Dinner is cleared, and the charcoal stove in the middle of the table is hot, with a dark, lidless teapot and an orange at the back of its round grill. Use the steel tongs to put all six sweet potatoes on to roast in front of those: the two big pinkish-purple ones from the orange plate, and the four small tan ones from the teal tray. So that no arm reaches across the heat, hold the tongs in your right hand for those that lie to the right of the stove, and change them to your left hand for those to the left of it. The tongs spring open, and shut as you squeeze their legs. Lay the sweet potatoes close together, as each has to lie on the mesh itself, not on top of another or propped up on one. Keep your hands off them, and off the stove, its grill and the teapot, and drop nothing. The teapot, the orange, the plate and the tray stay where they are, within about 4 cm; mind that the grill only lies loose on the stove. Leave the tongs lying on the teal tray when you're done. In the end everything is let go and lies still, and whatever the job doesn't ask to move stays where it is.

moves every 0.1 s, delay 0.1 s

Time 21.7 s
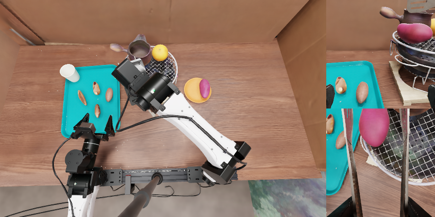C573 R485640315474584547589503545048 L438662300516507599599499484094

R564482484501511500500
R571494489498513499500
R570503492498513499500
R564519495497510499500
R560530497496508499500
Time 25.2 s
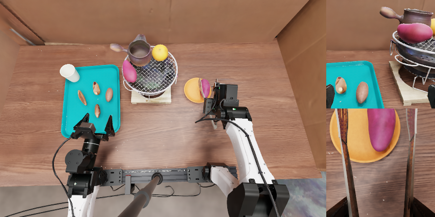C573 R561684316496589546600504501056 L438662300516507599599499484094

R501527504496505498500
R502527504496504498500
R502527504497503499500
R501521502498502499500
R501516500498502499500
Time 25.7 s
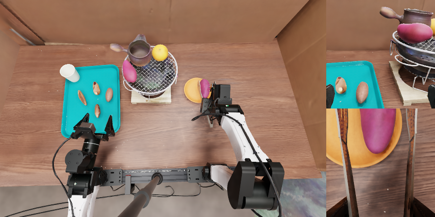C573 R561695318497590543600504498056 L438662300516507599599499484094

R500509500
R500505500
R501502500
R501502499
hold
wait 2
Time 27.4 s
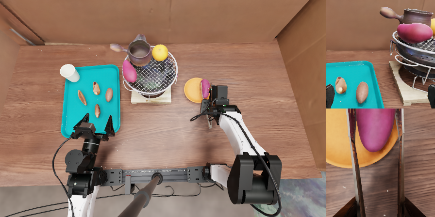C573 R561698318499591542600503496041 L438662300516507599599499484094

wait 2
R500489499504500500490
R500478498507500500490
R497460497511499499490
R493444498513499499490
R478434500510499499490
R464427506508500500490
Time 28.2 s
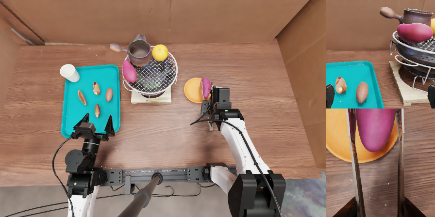C573 R558687313499589545600502498041 L438662300516507599599499484094

R455420513508501500490
R454418512508503501490
R456422511507505501490
R456428510505506501490
R459437508504506502490
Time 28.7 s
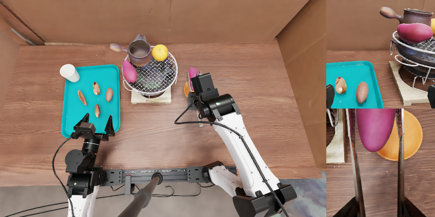C573 R536660314498590544600500504041 L438662300516507599599499484094

R461441508505506502490
R465450507505506502490
R466457507505505502490
R471467505504505502490
R475473504504504502490
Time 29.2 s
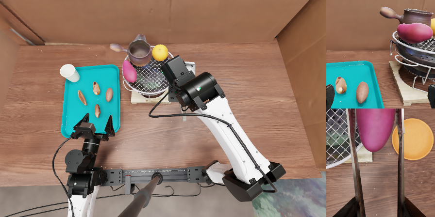C573 R519643314498590543600501503041 L438662300516507599599499484094

R482478504504504501490
R487481504504504501490
R495485504504503501490
R500487503504503501490
R503488502504502500490
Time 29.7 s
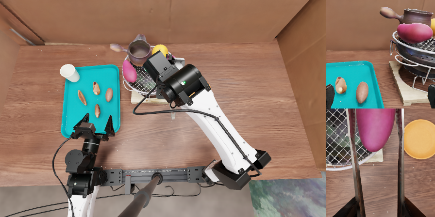C573 R513640315498590543600502501041 L438662300516507599599499484094

R503488503504502500490
R503489502504501500490
R503490502503501500490
R503491502
R502493501
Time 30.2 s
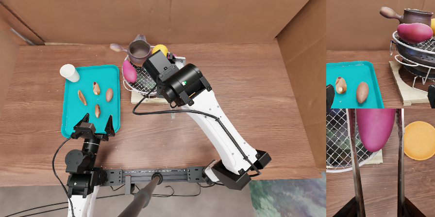C573 R513638315498589545600502500041 L438662300516507599599499484094

R501497501
hold
hold
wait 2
R500509505
R500518510
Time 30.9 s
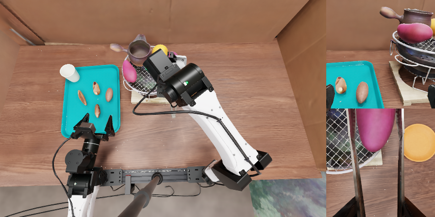C573 R513637316498589546600502500041 L438662300516507599599499484094

R500529513498500498490
R504535512496500497490
R505535513496500497490
R505536513495500496490
R504532510495499496490
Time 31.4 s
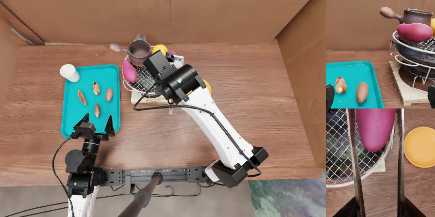C573 R512647322499588547600502498041 L438662300516507599599499484094

R503529508496499497490
R504522505496498498490
R504518503496498498490
R503515501497498498490
R502514499497498498490
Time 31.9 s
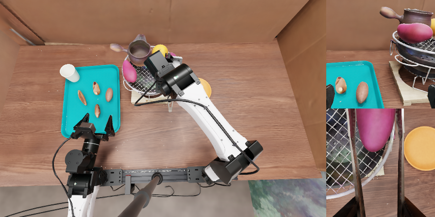C573 R512652325501589546600501497041 L438662300516507599599499484094

R503513498497499498490
R502511498497499499490
R502511499497499499490
R502510499497499499490
R502508499497499499490
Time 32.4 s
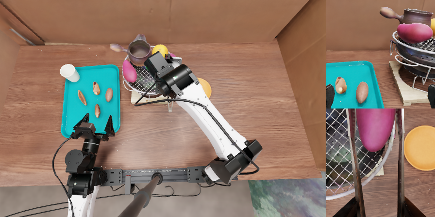C573 R513653325501589545600500498041 L438662300516507599599499484094

R501506499
R500504499
R500502499
hold
hold
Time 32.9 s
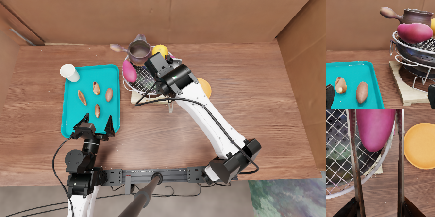C573 R513655324501590543600499499041 L438662300516507599599499484094

hold
hold
R500500500500500500514
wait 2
R500500500500500500491
R500500500500500500490
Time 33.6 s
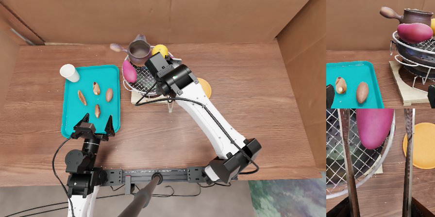C573 R513655324501590543600499499050 L438662300516507599599499484094

R500500500500500500494
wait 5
R500492499502500501500
R501484497504499503500
R501477494507499503500
R501470492509499504500
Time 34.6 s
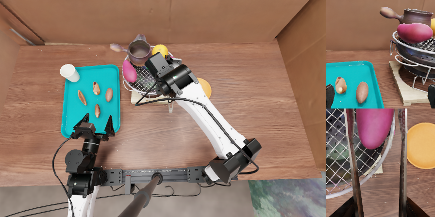C573 R513655324501590544600499499045 L438662300516507599599499484094

R500463482513500502500
R499461475517502498500
R492478459514508498500
R491496448510515498500
R490514437505522500500
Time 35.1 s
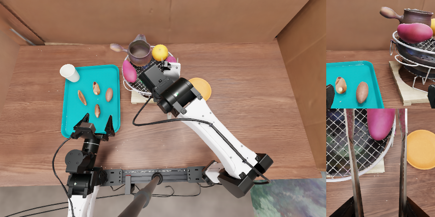C573 R510647314502585553600498500045 L438662300516507599599499484094

R487522434505527503500
R486525436507530506500
R485528440508531507500
R486538454508529506500
R488547466508527505500
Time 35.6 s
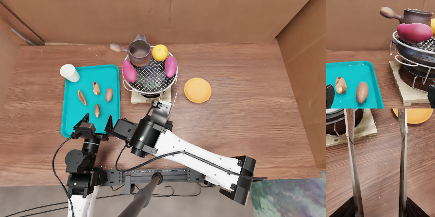C573 R503661283518585550597494475045 L438662300516507599599499484094

R493555486509521503500
R495559500510516502500
R500559512510510499500
R503555519511506496500
R505547520510503495500
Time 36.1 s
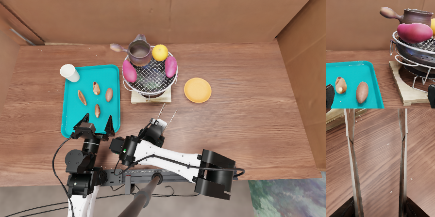C573 R499689281525582552590499457045 L438662300516507599599499484094

R507541520509502494500
R507533516507501495500
R506528512506500496500
R506526507505500496500
R505526505504500496500
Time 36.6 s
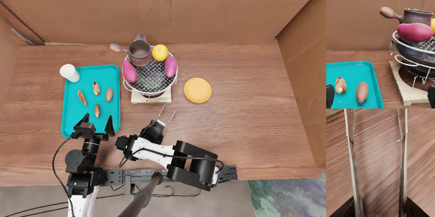C573 R499705286528578556589499455045 L438662300516507599599499484094

R505522504503500497500
R505517503503500497500
R505507503503500498500
R504502503503500498500
R504499502503500498500
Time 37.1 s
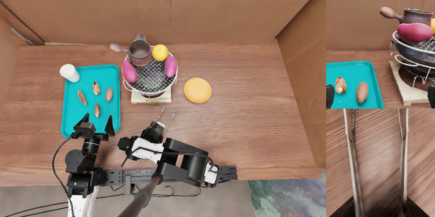C573 R500712286529577556590499455045 L438662300516507599599499484094

R504500502502500498500
R504500502502500498500
R504500502502500498500
R503499502
R502499501
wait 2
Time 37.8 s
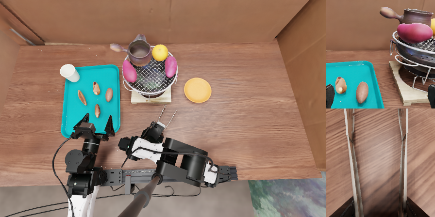C573 R500712287530576558590498456045 L438662300516507599599499484094

hold
hold
R500500500501500500540
R500500500501500500540
R500500500500500500528
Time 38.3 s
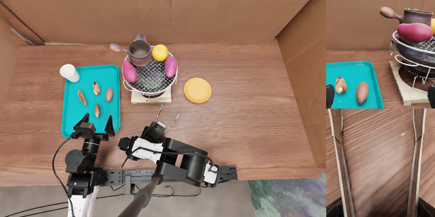C573 R501712287530575559589499455084 L438662300516507599599499484094

R500501499499500500510
R499501499499500500505
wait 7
R499491499501500504500
R499482499502500507500
R499471500502500508500
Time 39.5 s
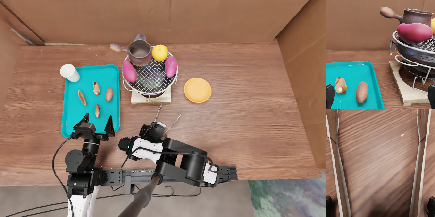C573 R501712287530575558589499455093 L438662300516507599599499484094

R497462501502500509500
R501453501501500504500
R503447502499499500500
R516445509506493500500
R530446515514488501500
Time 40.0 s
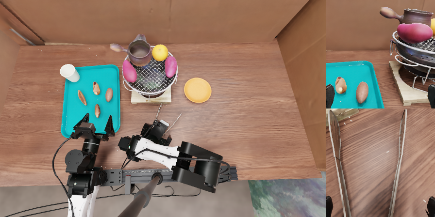C573 R504696286529576558590499456093 L438662300516507599599499484094

R554448518520482496500 L509503502496503499500
R565451521525479492500 L518507503491505498500
R569452522526477488500 L533512505485508497500
R570452521527477484500 L541508506482509496500
R567457518525478479500 L551510505480509498500
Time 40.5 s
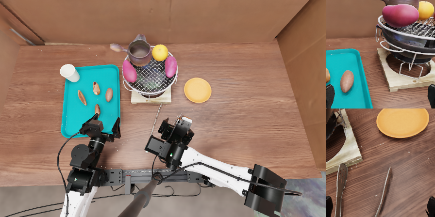C573 R527678295509554584596519478093 L451669300529524593596495471094

R564463513521479474500 L557515504478508500500
R555474509516480472500 L560519499481506504500
R543481506512479473500 L559521496484504507500
R525489504508478476500 L552519492489503508500
R509492505506476481500 L547517491493501507500
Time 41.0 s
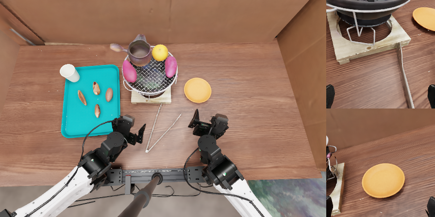C573 R555662301509525596599507489093 L479685294542556572588494454094

R497494504504476486500 L540514490496501506500
R490495503504477490500 L536511490499500505500
R483496502503480494500 L530507492500500504500
R482498500503485497500 L526506493501499504500
R484499499502489498500 L520501497501499502500
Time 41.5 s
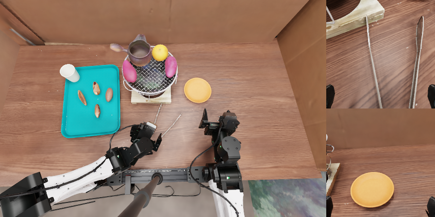C573 R559660303498522597600497503093 L493694287540565564585500447094

R490498499502493499500 L516499498502498501500
R493498499502495499500 L510495502502498500500
R495498499503496499500 L507494503502497499500
R497498499502498499500 L504493505502497498500
L504494504502498499500
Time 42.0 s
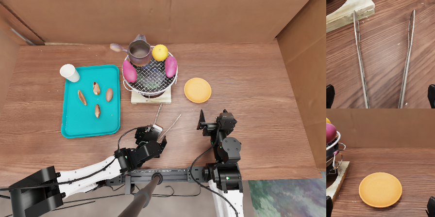C573 R555659303491521597599495510093 L497696285538567564584502446094

L504494504502498499500
L504494504502498499500
L503495503
L501497502
L500498501
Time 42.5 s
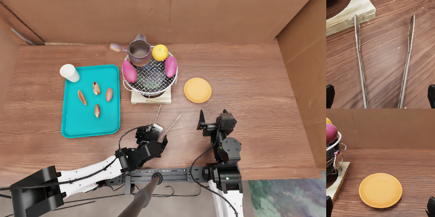C573 R555659303491521597599495510093 L497695286538566565585503448094

L501499500
hold
hold
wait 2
L501510501
L503520502500501500500
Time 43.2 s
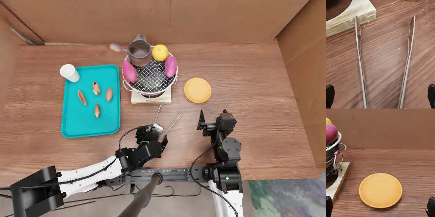C573 R555659303491521597599495510093 L499694287539564566586502448094

L500531501
L494541499498502505500
L489543497498503507500
L488541497497504507500
L489536496497504507500
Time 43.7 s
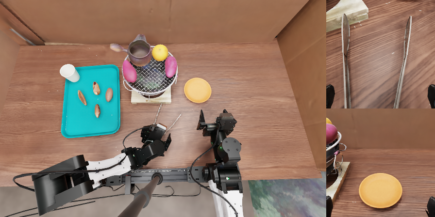C573 R555659303491521597599495510093 L503703289541561567585500448094

L489533496497504506500
L489529496497504506500
L488526496497503506500
L487524494496503506500
L485526493495503507500
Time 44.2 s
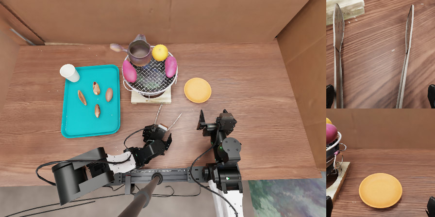C573 R555659303491521597599495510093 L505707291543559569585501447094

L484525491494503507500
L484525490493503507500
L484525490492502507500
L484525490492502507500
L484524490493502506500
L484524490493502506500
L484524490493502506500
L484524490492502506500
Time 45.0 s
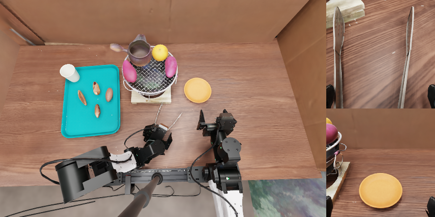C573 R555659303491521597599495510093 L505708291542558569585502447094

L484524490492502506500
L484524490492502506500
L485523490493502506500
L485523490493502506500
L485523490493502506500
L485523490493502506500
L485523490493502506500
L500500500500500500500
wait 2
L499502499
L499497500500500499500
L499492499501500497500
L496492497498501500500
L492493495496502502500
L491492494495502502500
L493489496496502501500
L495489497497501499500
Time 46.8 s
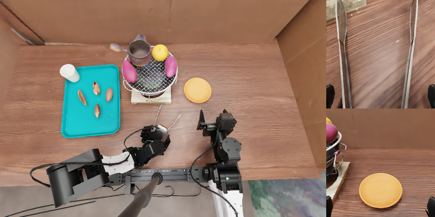C573 R555659303491521597599495510093 L500709288539566565583505445094

L498489499498501498500
L501490501500500497500
L502490502501500496500
L503490503501500496500
L503489503501500496500
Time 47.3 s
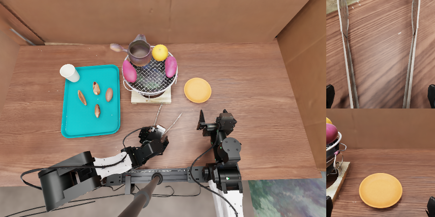C573 R555659303491521597599495510093 L499709287538568562583505444094

L502489503502500496500
L502491502502500497500
L500496501
hold
hold
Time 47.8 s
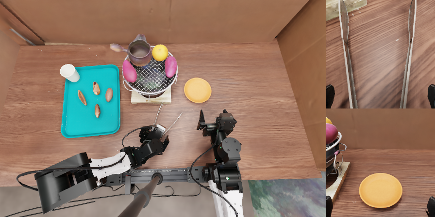C573 R555659303491521597599495510093 L500706288541566563583503444094

hold
L498501500
L498502499
L498502499
L499502499
hold
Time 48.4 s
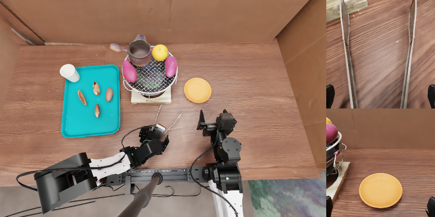C573 R555659303491521597599495510093 L500706288541566563583502444094

hold
L500505500
L500508501
L499514500
L497519500498500504500
L496520500498500504500
